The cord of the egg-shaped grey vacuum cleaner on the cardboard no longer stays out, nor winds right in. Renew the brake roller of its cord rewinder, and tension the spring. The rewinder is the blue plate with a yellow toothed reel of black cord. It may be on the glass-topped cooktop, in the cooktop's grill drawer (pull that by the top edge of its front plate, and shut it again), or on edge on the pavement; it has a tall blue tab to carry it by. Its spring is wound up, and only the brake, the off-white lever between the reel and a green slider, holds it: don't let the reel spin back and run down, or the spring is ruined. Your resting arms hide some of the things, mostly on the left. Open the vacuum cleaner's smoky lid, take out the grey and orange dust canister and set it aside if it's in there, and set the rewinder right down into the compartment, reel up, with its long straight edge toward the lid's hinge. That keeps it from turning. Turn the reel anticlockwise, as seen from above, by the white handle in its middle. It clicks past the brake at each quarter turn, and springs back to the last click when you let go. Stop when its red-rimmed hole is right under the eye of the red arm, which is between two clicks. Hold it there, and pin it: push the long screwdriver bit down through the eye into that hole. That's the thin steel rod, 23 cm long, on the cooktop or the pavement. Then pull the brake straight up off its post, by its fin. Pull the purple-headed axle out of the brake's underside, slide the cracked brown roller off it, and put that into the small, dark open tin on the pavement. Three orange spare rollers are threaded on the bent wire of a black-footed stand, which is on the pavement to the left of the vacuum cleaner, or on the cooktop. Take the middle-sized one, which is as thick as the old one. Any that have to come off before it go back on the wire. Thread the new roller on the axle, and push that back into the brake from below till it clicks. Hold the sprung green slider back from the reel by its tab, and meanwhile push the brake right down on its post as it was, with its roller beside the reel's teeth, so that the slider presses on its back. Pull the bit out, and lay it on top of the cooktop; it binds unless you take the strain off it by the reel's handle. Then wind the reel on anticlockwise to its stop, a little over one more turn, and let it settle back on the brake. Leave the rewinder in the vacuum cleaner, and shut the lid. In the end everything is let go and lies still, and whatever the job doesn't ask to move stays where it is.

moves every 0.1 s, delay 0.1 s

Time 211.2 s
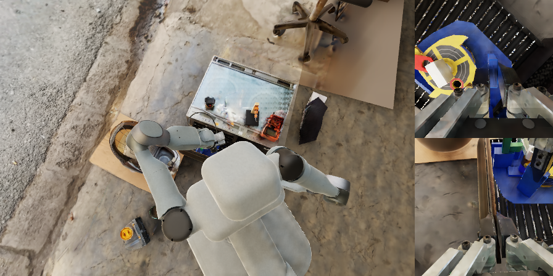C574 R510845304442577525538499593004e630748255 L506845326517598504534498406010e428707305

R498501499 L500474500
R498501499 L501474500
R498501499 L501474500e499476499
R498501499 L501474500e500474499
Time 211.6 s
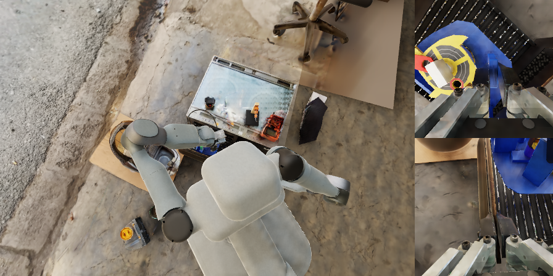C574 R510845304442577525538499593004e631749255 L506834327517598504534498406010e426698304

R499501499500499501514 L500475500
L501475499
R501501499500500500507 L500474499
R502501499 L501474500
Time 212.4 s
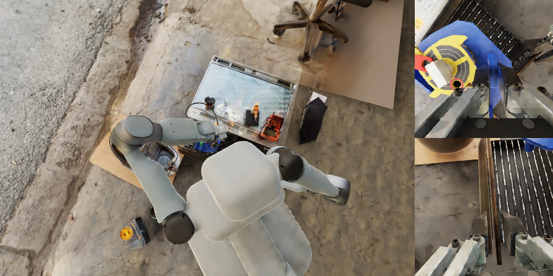C574 R510845304441577524537500593019e631748256 L505813326517598504534498406010e425679300

R499484499 L471487492
R498483499 L466498491e489479483
R498483499 L463503488e490481484
R498488500 L474502492
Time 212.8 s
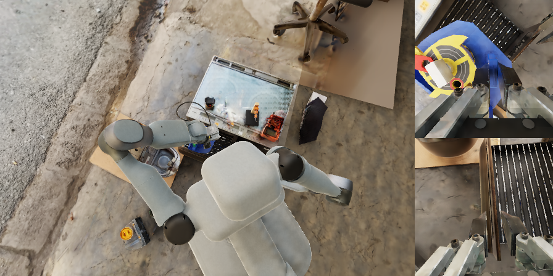C574 R510839303441577524537500593019e632746255 L493811323518598504533498406010e419672293

R495495497501500501494 L474502492
R493499495501500501494 L471502490
R490500491500500501495 L462503489
R493500495 L476502492
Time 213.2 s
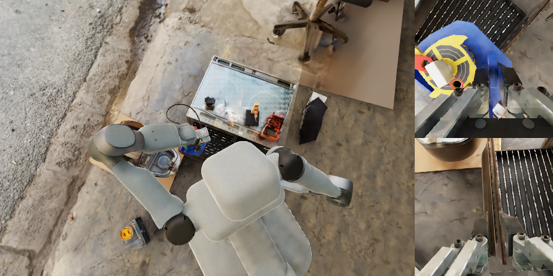C574 R507837302440576525537499593013e631747254 L481812320517598504533498406010e414668288

R496505497499500500495 L476502492e493492489
R497509499 L471502490e491491485
R496511498 L461504489
R497508497 L475503492
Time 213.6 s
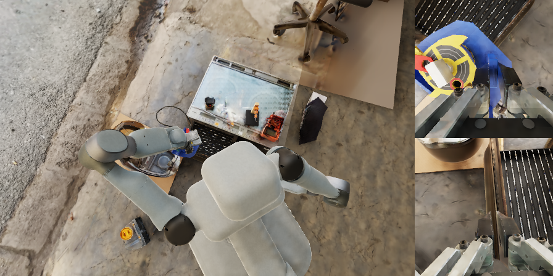C574 R505840300440576525537499593007e630749254 L468813316517598504533498406010e410666281

R499510500500500501493 L477503492
R501514502500500501494 L472503490
R502518502 L463504488
R501512502 L475503492
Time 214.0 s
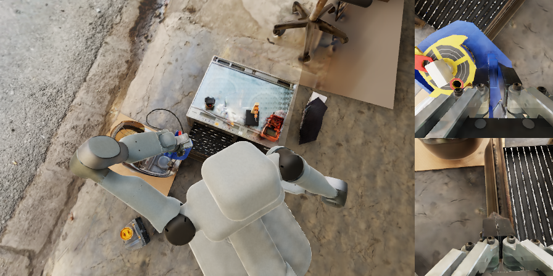C574 R505845301440576525537499593000e628750254 L458814313517598504533498406010e406665276

R501505504500502500500 L476503492
R501501507500504500500 L471504491
R503501510500505500500 L463506488
R503502507499503500500 L475504493
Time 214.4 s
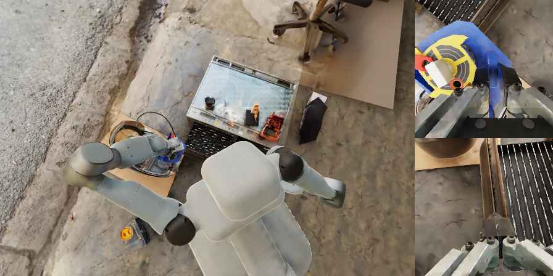C574 R505846304441576528541499591000e627752252 L447816309518598504533498406010e402664270

R504502509499504500500 L475505492
R505501515500507500500 L471506489
R506501520501508499500 L463509486
R505501515501505499500 L476506491
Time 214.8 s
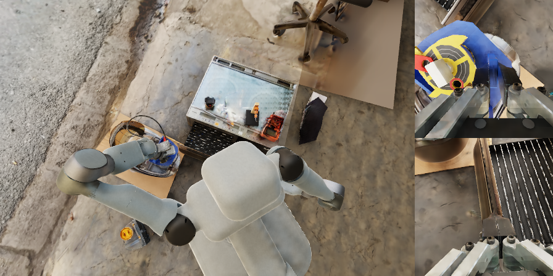C574 R506846307443576531549500587000e624753249 L435819304517598504533498406010e399664264

R506500523501510500500 L477506491
R508500534501516500500 L474507489
R509500540501519500500 L479506492
R509499541501519500500 L492502498
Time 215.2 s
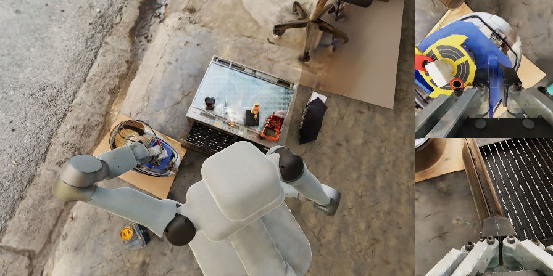C574 R508846317450576541564501577000e619756244 L428821301517598504534498406010e397665261

R509499541501519500500
R509499541501519500500e475518495
R509498540501519500500e477520501
R507498539502518499500
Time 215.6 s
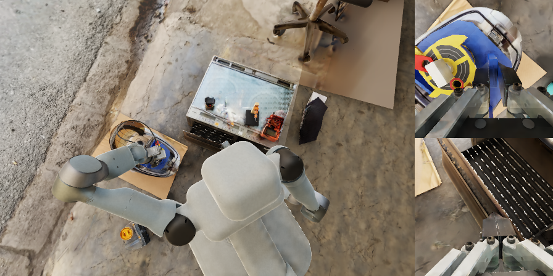C574 R511847332463576553582500557000e608762239 L428821301517598504534498406010e397665261

R503498525502511500500
R503498522501509501500e495511513
R506499523500510500500e498512518
R505498524502508499500
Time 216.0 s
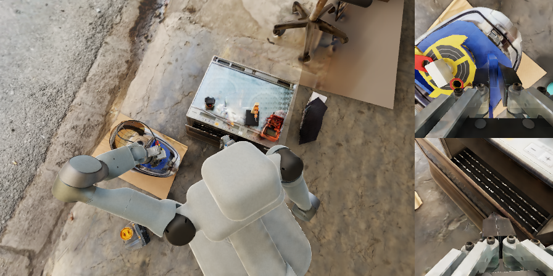C574 R513847341473576558590500543000e603768241 L428821301517598504534498406010e397665261

R502498517501506500500
R503499514501503500500e505506517
R504499515e514505525
R504498514
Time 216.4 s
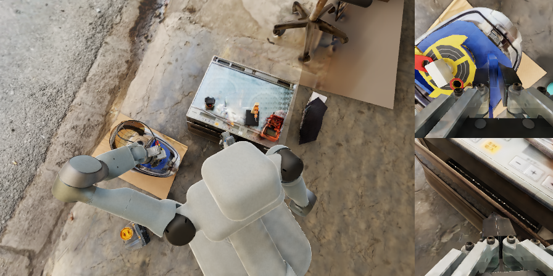C574 R514847346475576560592499538000e602771246 L428821301517598504534498406010e397665261

R502498511
R503499510500501501500e511502520
R503499510e514501525
R503498509
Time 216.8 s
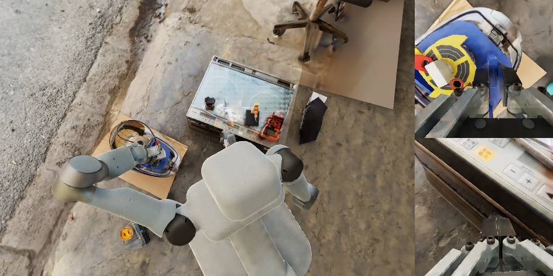C574 R514847348475576560592501538000e606772252 L428821301517598504534498406010e397665261

R502498507
R502498508e508500516
R503498507e508500515
R502498506
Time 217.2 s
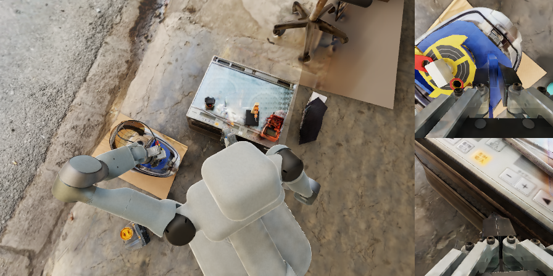C574 R514846350475576560592500538000e608772257 L428821301517598504534498406010e397665261

R501499504
R501499504
R501499503
R501499503
R501499503
R501499502
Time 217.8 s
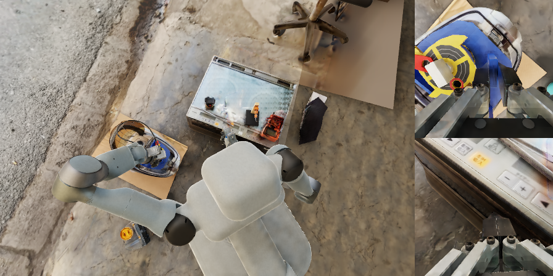C574 R515846350475576560592500538000e609771258 L428821301517598504534498406010e397665261

R501499502
R501499502
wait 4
R500495496 L500508500
R500490492 L500516500
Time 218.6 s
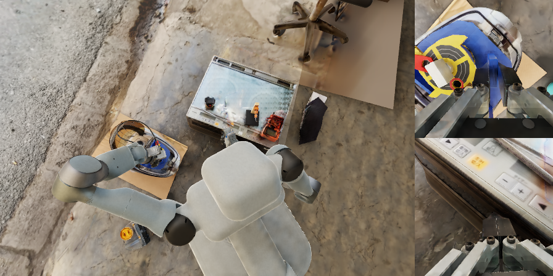C574 R515845351476575561593500537000e610770257 L428823301517598504534498406010e396668262

R501481484 L501527499
R502476476500499500500e519485499 L501534500
R500483481e518488506 L501525499
R507485487501494502500 L500521499
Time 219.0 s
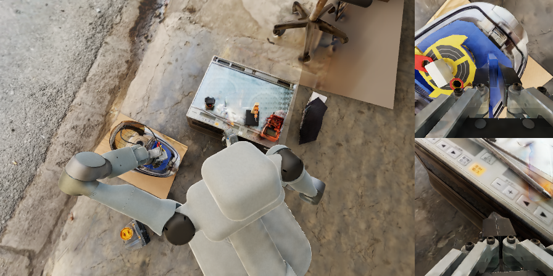C574 R517836346475574562592499539000e618763258 L428833301517598504534498406010e395676267

R519481490503492503500 L500522501
R527478490503491503500 L500525500
R526478490503491503500 L500525499
R528478492504491503500 L500525500
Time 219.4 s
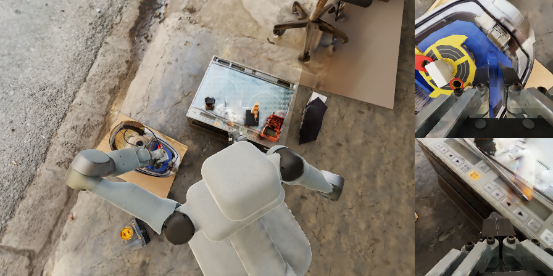C574 R526828345465569563588501548000e631749262 L428842301517598504534498406010e395682270

R528480491503491503500 L500525500
R520489492501494501500 L500516500
R520489492501494500500 L500512500
R523483492503492502500 L501513501
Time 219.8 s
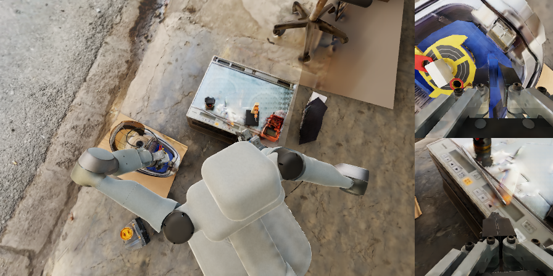C574 R536819344454563563581501558000e643726267 L428850301517598504534498406010e395690273

R529481492504491502500 L501515500
R521491492501495501500 L501510500
R522491493502495499500 L500508501
R526484493504492500500 L501508501
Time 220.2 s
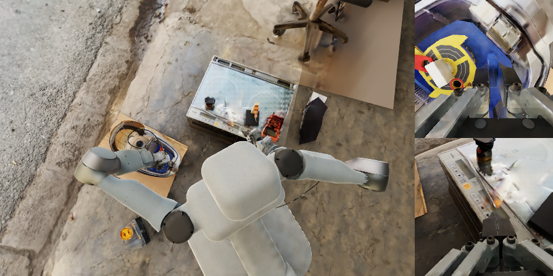C574 R542812343447558562576500565000e647709268 L428853301517598504534498406010e395693274

R531485493504492500500 L500509500
R533485494506492499500 L501508500
R534484495508491498500e490473462 L500508501
R530489496506493497500e488486458 L501506501
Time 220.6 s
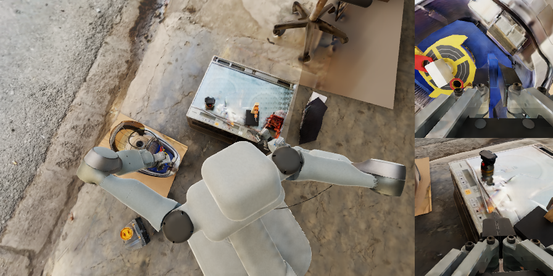C574 R553803341437551559566493575000e645695262 L428856301517598504534498406010e395695275

R530487500508494496514 L501503500
R529482499511491496505
R525490498507494497500e487500468
R524492498508494496500e485509461 L501500501500502500506
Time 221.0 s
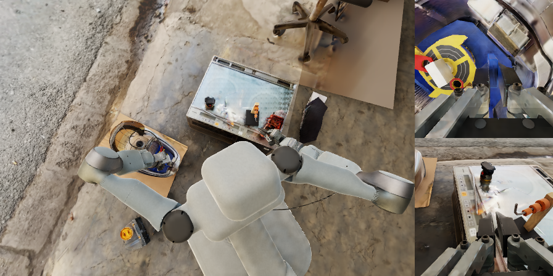C574 R563797341433546558556481580003e641690249 L428857301517598504534498406010e396696275

R525486502513492495505
R526487503514492492510 L500500500500500500514
R524490502513493491509e483517467 L500500499500500500506
R519493502513494491513e479528461 L500500499499500500509
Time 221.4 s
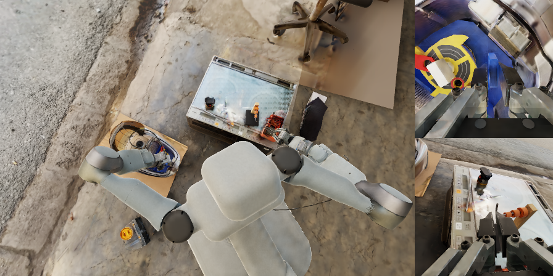C574 R571791342429541557542460581009e636694238 L428857302517598504533498406018e396696276

R516493507515495490509
R512495506514495490511 L498493499e497495494
R510497506513496489507 L497486499e495488491
R507500505512496488506e482526479 L494478504500500502500
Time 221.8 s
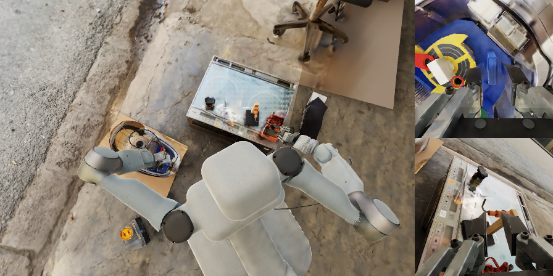C574 R577789345430540560527437573022e630704227 L427855301517598503533497406021e396694275

R504500506513496488500e483526481 L492474508499501504500
R500500507513497489500 L490481519497502507505
R498502506511497489500 L490489529496503510505
R498501504507498493500e499501499 L494495525499503507500
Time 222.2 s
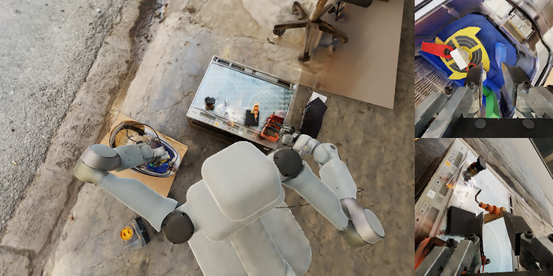C574 R578789348434541563509420560025e624713221 L423847309507600499531497405025e399687278

R497501505507498493500e504495503 L494496520499502506500
R496508502508496488500 L491497517497501507500
R494507504509496486500 L497498515499523504500
R494506507510496486500e501501501 L499500505500543501500
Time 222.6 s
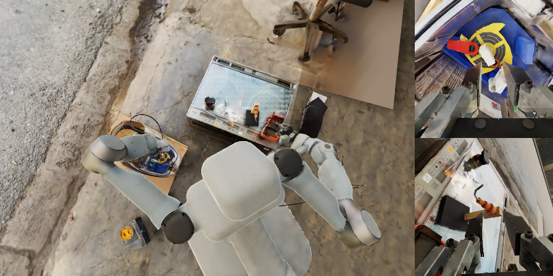C574 R577791351439544565489413549025e623715221 L422846315500600498507498400026e406685286

R493505508510495487500e508493507 L497500496499548501500
R491510503508494486500 L496499497500549501500e511495510
R492510504507495485500 L497499498500549501500e506497505
R491507506507495486500e512491511 L499500497499548500500
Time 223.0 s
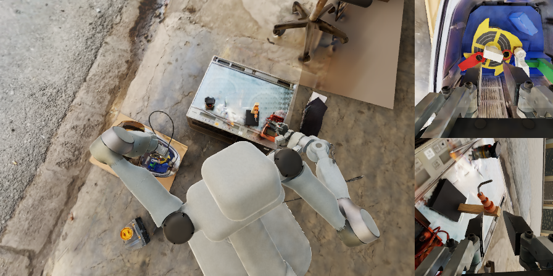C574 R575793354444549567466413535025e625715223 L420846314498600500437498423026e412683292

R491507505507494486500e517486516 L500500498499548500500
R491511501505492485500 L497500498500548501500e505499503
R492510503505492485500 L496500498500548501500e498500499
R492508504504493486500 L501500498500544500500
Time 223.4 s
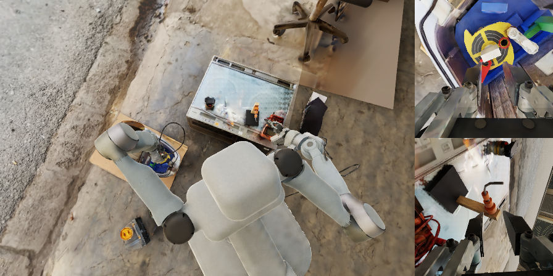C574 R573796356448554566446419523025e628714226 L418846314497600501403498477026e415682294

R494505502502496492500 L501500498499527500500
R495504501502496494500 L499500498499522500500e493502494
R497506501502496492500 L497500500500526501500e487503491
R495505502502496492500 L501501501500525500500
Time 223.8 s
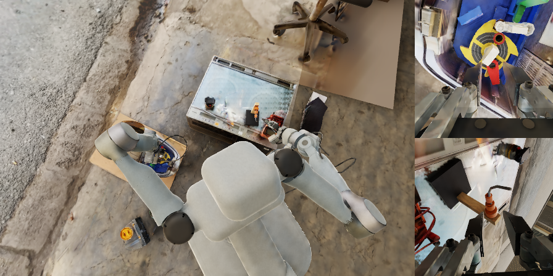C574 R571798358450558564434427515025e631715230 L417846314497600502402497520026e415682294

R495504501501497494500 L503501499500521499500
R496504501501497494500 L499501498500528500500e497501498
R496505502502496492500 L497500498500539501500e498500498
R496504501501497494500 L501500499500528500500
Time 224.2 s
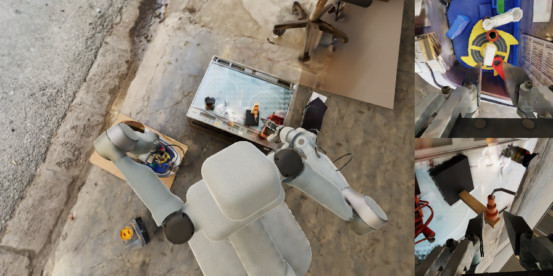C574 R570799359454562563425435508025e633715232 L417846315499600503424497564026e414682294

R497502499 L501500498499510500500
R500501498 L499500499e496501497
R500502498 Le495502496
R500502498
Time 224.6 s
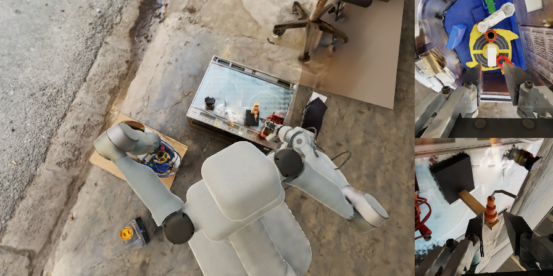C574 R569799359454562563424436508025e633715234 L417846315499600502427498568026e414682293

hold
hold
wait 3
R498503504
R495507508
